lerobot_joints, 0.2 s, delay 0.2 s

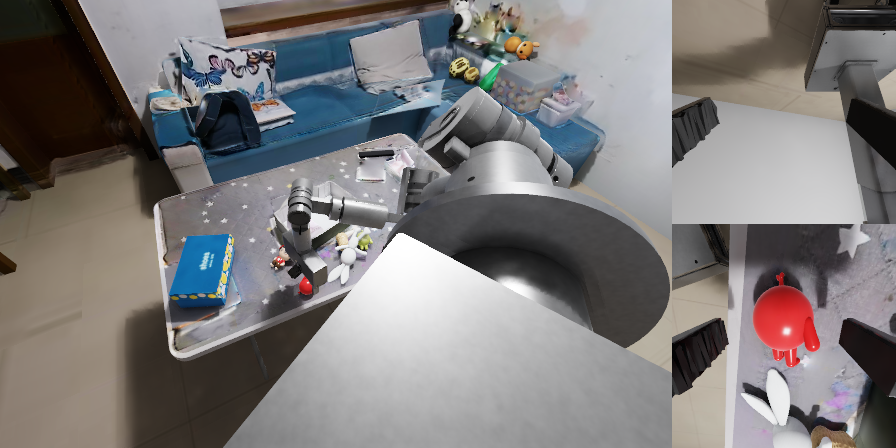R joints 118 -49 -117 -91 42 103 -37, 438 -414 53, 1 1 -100, 96 -28 0, 83. L joints 9 77 -138 13 42 119 -16, 542 450 161, -73 0 -68, 0 -100 0, 96. Torso joints 144. Base. Head -52 48. Camera 40 -49 918, 41 -53 -75, -80 -60 -1
{"right_j1.pos": 117.7, "right_j2.pos": -49.1, "right_j3.pos": -117.2, "right_j4.pos": -90.5, "right_j5.pos": 41.6, "right_j6.pos": 102.9, "right_j7.pos": -36.6, "right_grip.pos": 86, "left_j1.pos": 9.3, "left_j2.pos": 76.6, "left_j3.pos": -137.5, "left_j4.pos": 12.6, "left_j5.pos": 42.3, "left_j6.pos": 119.2, "left_j7.pos": -16.5, "left_grip.pos": 100, "t1.pos": 143.7, "forward.pos": 0.0, "left.pos": 0.0, "turn_left.pos": 0.0, "pan.pos": -52.4, "tilt.pos": 48.1}

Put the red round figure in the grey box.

{"right_j1.pos": 117.3, "right_j2.pos": -49.1, "right_j3.pos": -117.7, "right_j4.pos": -89.5, "right_j5.pos": 41.3, "right_j6.pos": 101.4, "right_j7.pos": -37.3, "right_grip.pos": 86, "left_j1.pos": 9.3, "left_j2.pos": 76.6, "left_j3.pos": -137.5, "left_j4.pos": 12.6, "left_j5.pos": 42.3, "left_j6.pos": 119.2, "left_j7.pos": -16.5, "left_grip.pos": 100, "t1.pos": 143.7, "forward.pos": -0.2, "left.pos": 0.1, "turn_left.pos": 0.0, "pan.pos": -52.4, "tilt.pos": 48.1}
